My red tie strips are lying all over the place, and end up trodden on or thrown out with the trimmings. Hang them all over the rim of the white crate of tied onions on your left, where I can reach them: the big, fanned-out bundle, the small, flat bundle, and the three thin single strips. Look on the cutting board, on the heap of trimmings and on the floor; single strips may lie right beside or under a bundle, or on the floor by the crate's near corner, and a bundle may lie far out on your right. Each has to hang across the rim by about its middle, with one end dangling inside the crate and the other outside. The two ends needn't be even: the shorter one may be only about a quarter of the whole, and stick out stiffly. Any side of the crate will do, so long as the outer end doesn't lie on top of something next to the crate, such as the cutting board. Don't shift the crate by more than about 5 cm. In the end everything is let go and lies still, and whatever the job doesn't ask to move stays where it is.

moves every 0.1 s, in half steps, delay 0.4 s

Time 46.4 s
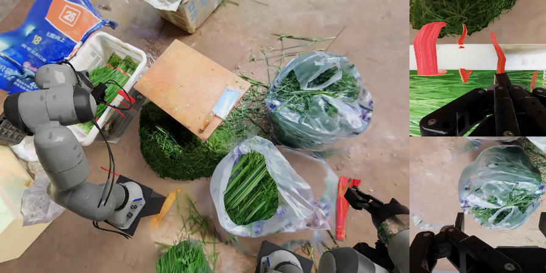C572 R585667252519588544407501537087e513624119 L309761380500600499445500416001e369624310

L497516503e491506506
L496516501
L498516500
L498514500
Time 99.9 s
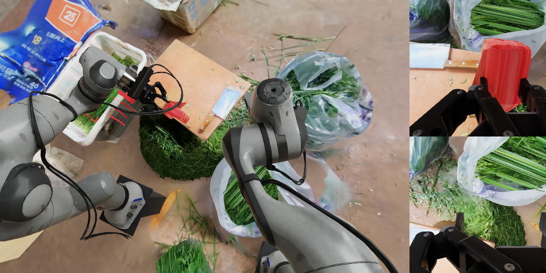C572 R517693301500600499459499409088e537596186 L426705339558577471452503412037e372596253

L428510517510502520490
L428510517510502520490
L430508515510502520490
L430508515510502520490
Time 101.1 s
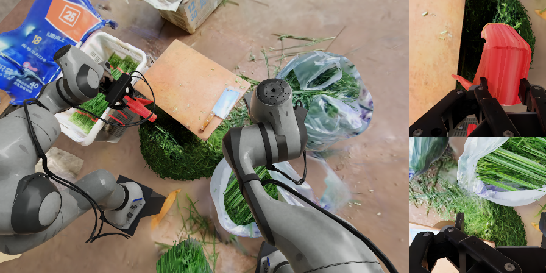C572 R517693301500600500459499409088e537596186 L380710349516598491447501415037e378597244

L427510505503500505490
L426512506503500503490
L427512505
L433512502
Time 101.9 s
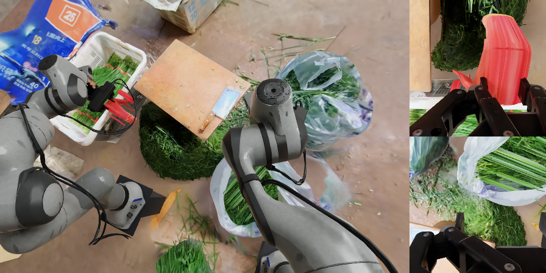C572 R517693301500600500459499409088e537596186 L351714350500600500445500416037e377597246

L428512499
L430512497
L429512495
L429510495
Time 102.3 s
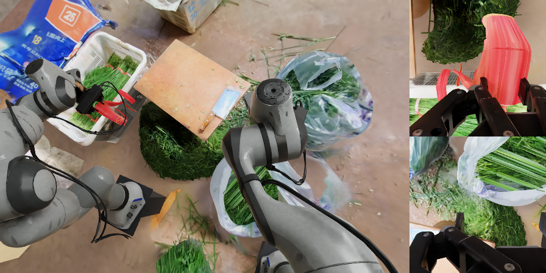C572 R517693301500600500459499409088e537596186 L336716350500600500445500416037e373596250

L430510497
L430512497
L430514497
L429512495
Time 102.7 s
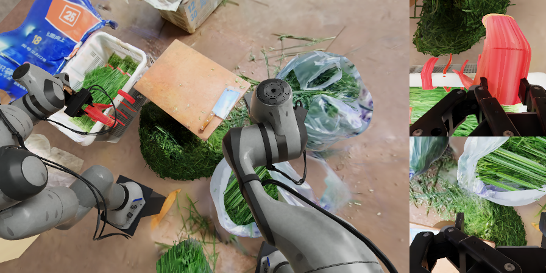C572 R517693301500600500459499409088e537596186 L324718348500600500445500416037e368596253

L429512495
L434522496
L436534497
L440540498
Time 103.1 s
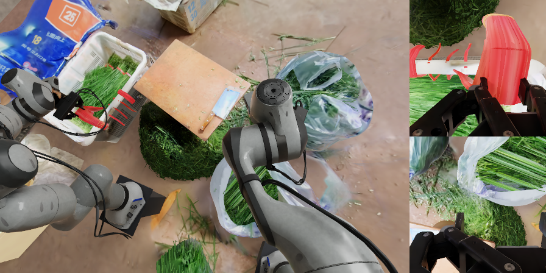C572 R517693301500600500459499409088e537596186 L308721346500600500445500416037e361596258

L457552499
L476564501
L486570503
L488570502
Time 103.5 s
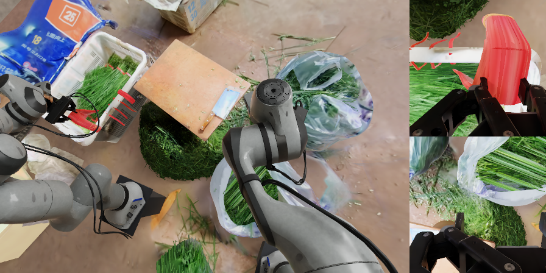C572 R517693301500600500459499409088e537596186 L296725345500600499445500416037e353596262

L494568501
L498570502
L498572502
L497572503
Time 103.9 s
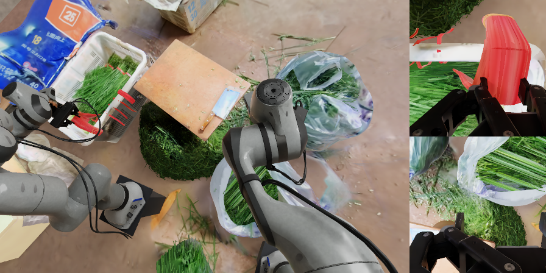C572 R517693301500600500459499409088e537596186 L290737344500600499445500417037e343599268

L499566504
L497542507
L497530505
L497528503
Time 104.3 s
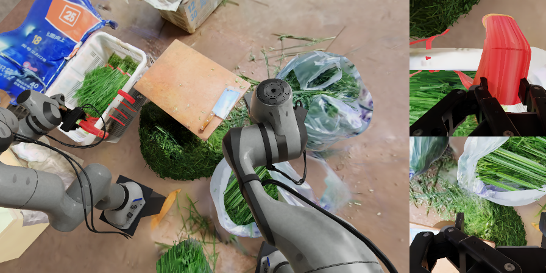C572 R517693301500600500459499409088e537596186 L289751344500600499445500417037e333604274

L501536504
L499532504
L497520505
L497514505
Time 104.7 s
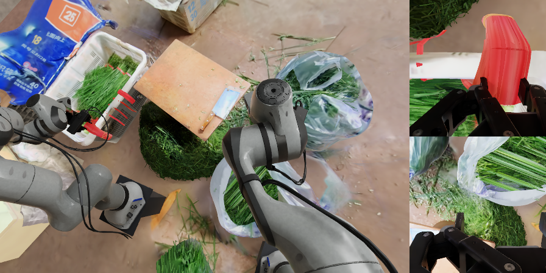C572 R517693301500600500459499409088e537596186 L289762344500600499445499417037e327609280

L499516504
L499518504
L498516502
L499514504
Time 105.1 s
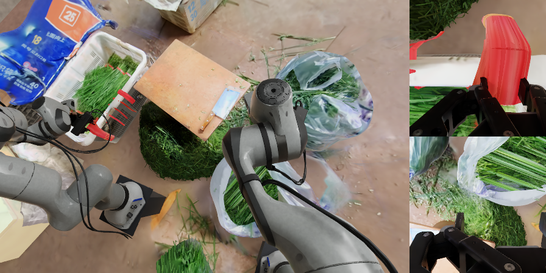C572 R517693301500600500459499409088e537596186 L289767344500600499445499417037e324612283

L499508504
L499504504
hold
hold
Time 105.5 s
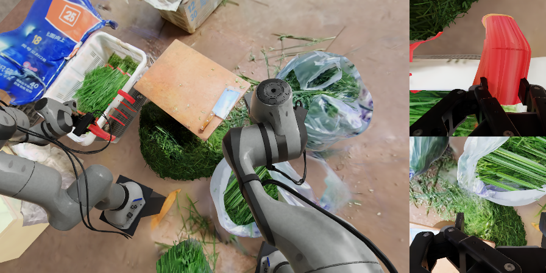C572 R517693301500600500459499409088e537596186 L289770344500600499445500417037e322614284

hold
hold
hold
hold
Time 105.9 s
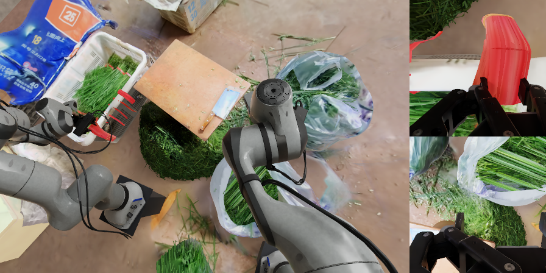C572 R517693301500600500459499409088e537596186 L289771344500600499445500417037e322614285

hold
L500500500500500500539
L502498500500500500539
L502498500500500500539
L500496500500500500530
L500494500500500500521
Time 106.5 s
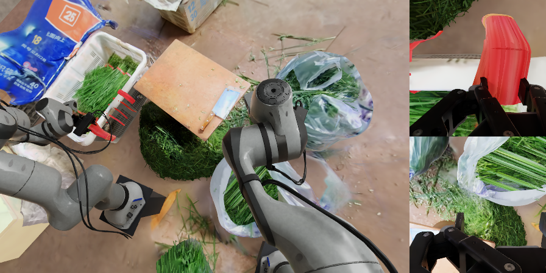C572 R517693301500600500459499409088e537596186 L289771344500600500445500416037e322614285

L500494498500500500511
L502474498
L502454498
L517416486
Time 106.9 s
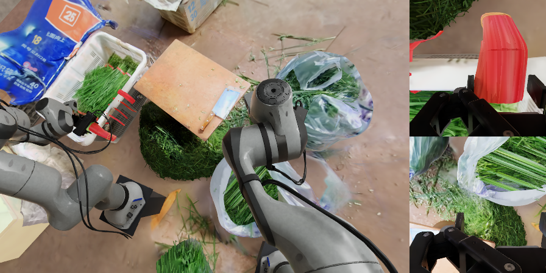C572 R517693301500600500459499409088e537596186 L289771344500600500445500417064e322614285

L533396475
L546386466500500498512
L546388468500500498512
L528438480500500498510
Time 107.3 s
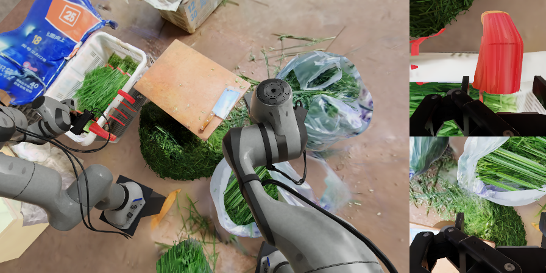C572 R517693301500600500459499409088e537596186 L289767345499600500445500416076e324612283

L510482492
L498514498
L496508501
hold
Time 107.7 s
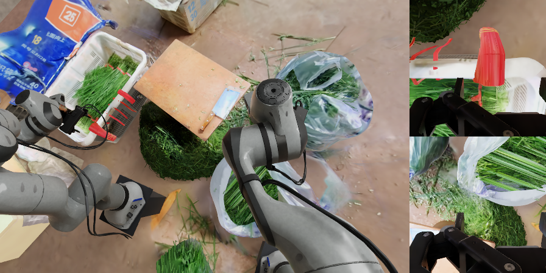C572 R517693301500600500459499409088e537596186 L297743340499600500445499416088e343599268

hold
hold
hold
hold
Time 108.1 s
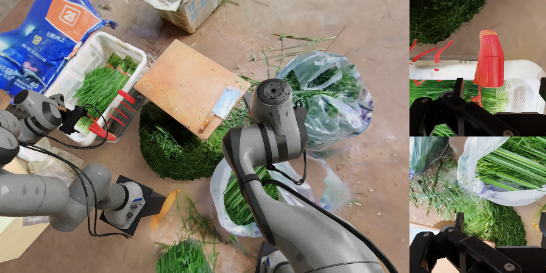C572 R517693301500600500459499409088e537596186 L297743339500600500445500416088e345599267

hold
hold
hold
hold
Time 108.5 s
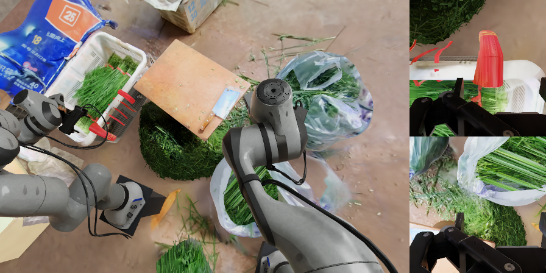C572 R517693301500600500459499409088e537596186 L297742339500600500445500416088e345599267

hold
hold
hold
hold
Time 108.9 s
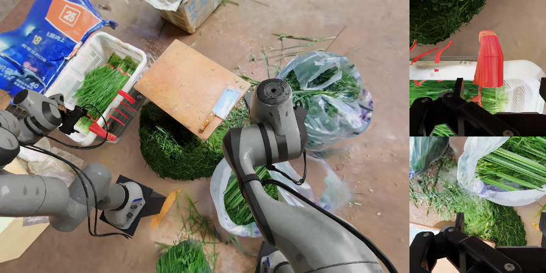C572 R517693301500600500459499409088e537596186 L297742339500600500445500416088e345599267

hold
hold
hold
hold
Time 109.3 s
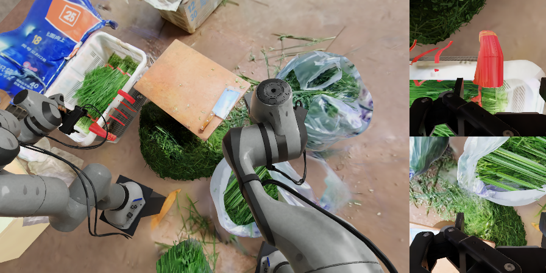C572 R517693301500600500459499409088e537596186 L297742339500600500445500416088e345599267

done
